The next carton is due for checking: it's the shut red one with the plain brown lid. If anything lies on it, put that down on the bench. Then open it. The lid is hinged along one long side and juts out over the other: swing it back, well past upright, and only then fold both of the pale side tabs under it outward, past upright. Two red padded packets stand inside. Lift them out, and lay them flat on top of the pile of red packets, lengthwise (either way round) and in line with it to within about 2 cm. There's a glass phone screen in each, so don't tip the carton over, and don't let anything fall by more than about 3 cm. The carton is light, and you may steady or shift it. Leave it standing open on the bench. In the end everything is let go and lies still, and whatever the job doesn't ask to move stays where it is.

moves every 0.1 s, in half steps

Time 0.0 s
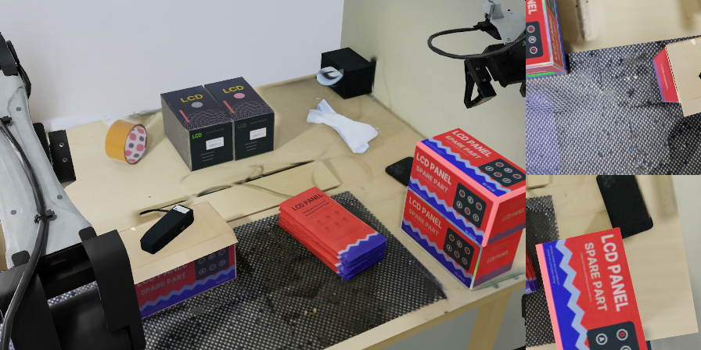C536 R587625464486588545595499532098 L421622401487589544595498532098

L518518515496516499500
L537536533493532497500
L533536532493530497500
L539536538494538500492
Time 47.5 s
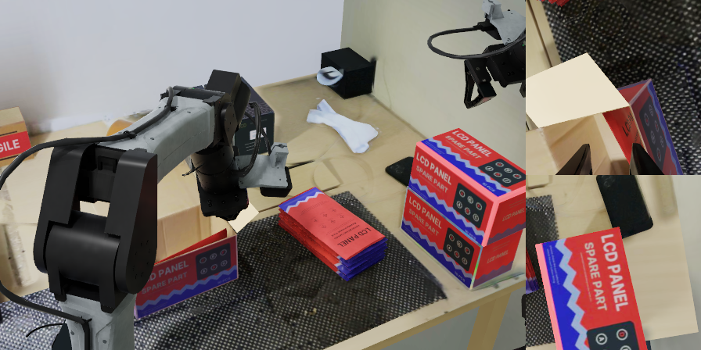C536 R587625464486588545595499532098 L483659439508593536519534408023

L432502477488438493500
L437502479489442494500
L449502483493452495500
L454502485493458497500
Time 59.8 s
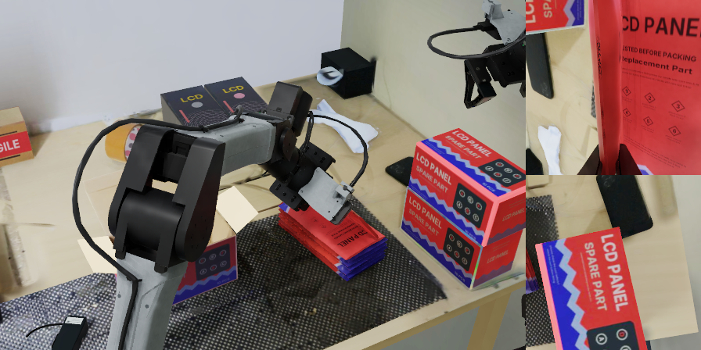C536 R587625464486588545595499532098 L525668459551575541439566455007

L494540498492500504500
L491524497494498504514
L487512500497496503505
L484516496502490505513
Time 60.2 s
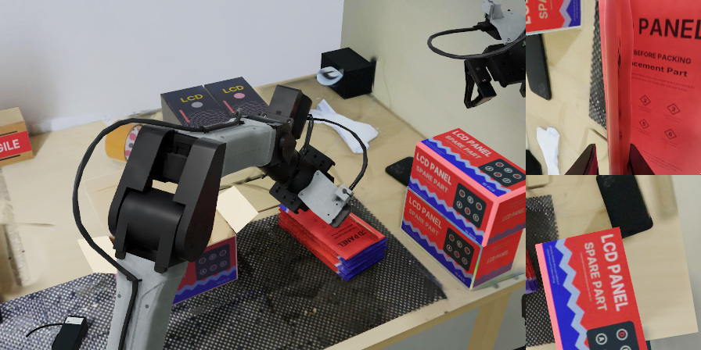C536 R587625464486588545595499532098 L524669459551575541439566456017

L481516493508484507509
L482532496507480511515
L490538503506478513509
L499524519507480509505
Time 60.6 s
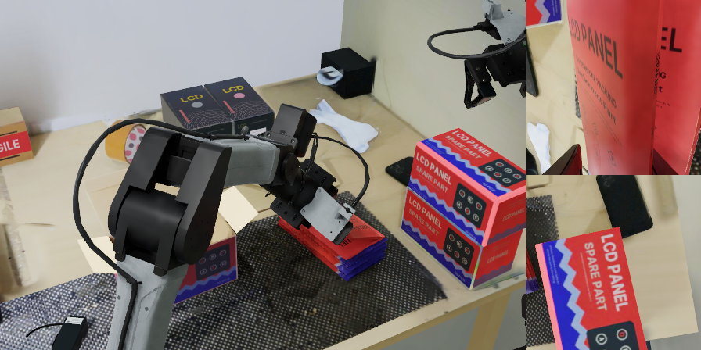C536 R587625464486588545595499532098 L524675458547576546439565455033

L506510530507484505500
L480504518497488514500
L456502505487490523500
L445504499483492530500
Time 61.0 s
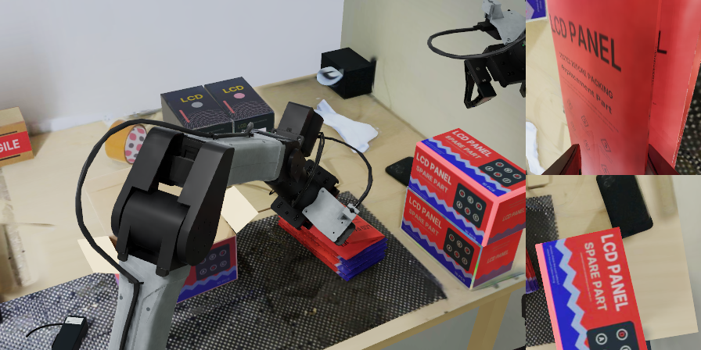C536 R587625464486588545595499532098 L523675456541580545436560452033

L446504501484494530500
L464454510499494515511
L475414514510492497511
L476378506514492490517
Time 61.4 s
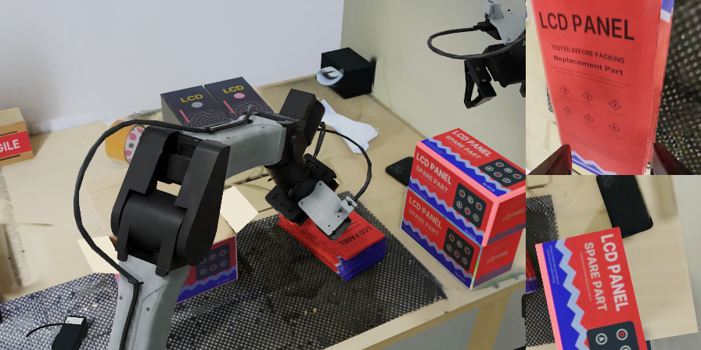C536 R587625464486588545595499532098 L520670453533586539431550448047

L474340497516492487512
L474328488515492488520
L476342485512494490515
L477380483508494495507
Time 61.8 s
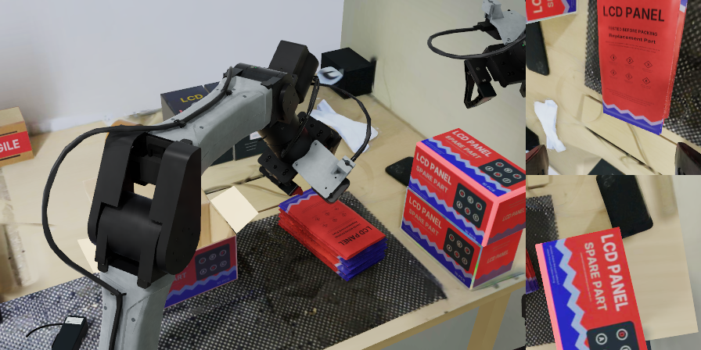C536 R587625464486588545595499532098 L517647449537582543433556451069

L478408485506494496500
L480424486505492498500
L480426486505494498500
L482448496505494498500
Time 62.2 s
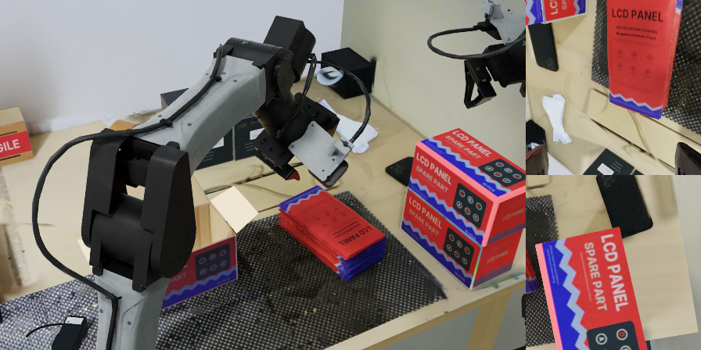C536 R587625464486588545595499532098 L516639446536583543433555450069

L486468503504494500500
L487488506502494501500
L486496508499494502500
L486502510499494504500
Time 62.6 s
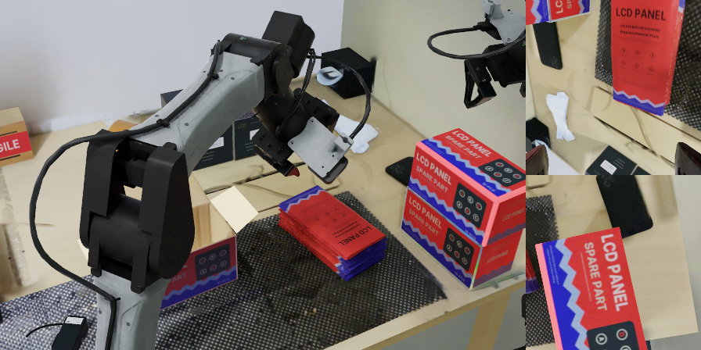C536 R587625464486588545595499532098 L516637445537582543433556451069

L488506510499494504500
L488504510499494504500
L488504510499494504500
L488504510501494503500
L488504510501494503500
L488504510499494504500
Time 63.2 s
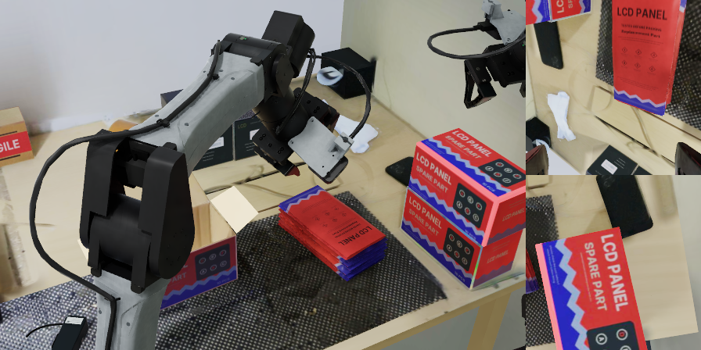C536 R587625464486588545595499532098 L516637445537582544433556451069

L486506508499494504500
L486506508499494504500
L486506510499494504500
L488506510499494504500
L488506510499494504500
L488506510499494504500
L486506510499494504500
L488506510499494504500
L488504510499494504500
L488504510499494504500
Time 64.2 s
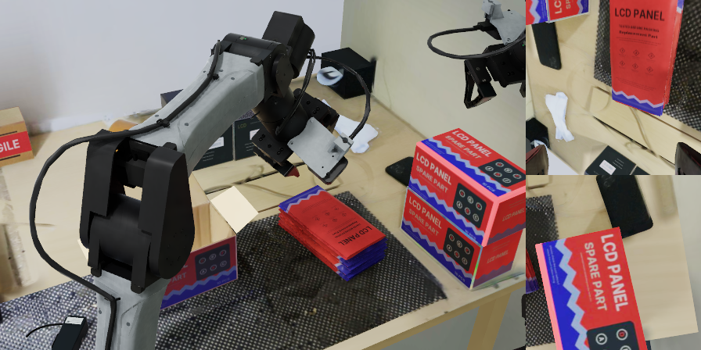C536 R587625464486588545595499532098 L516637445537582543433556451069

L488504510499494502500
L489504511501494503500
L489504511499494502500
L489506511499494502500
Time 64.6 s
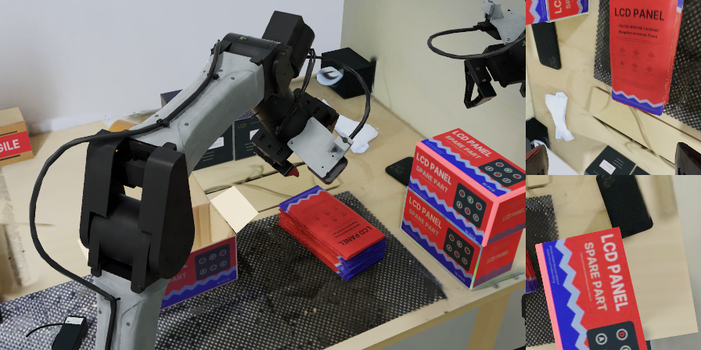C536 R587625464486588545595499532098 L516637445537582543433556451069

L489504511499494502500
L489506511499494502500
L489504511499494502500
L489504511499494502500
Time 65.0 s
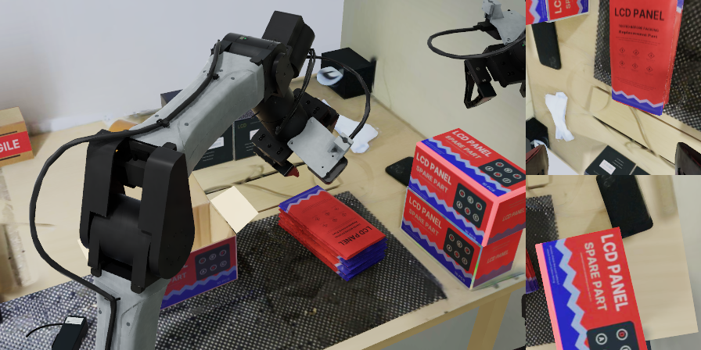C536 R587625464486588545595499532098 L516637445537582543433556451069

done
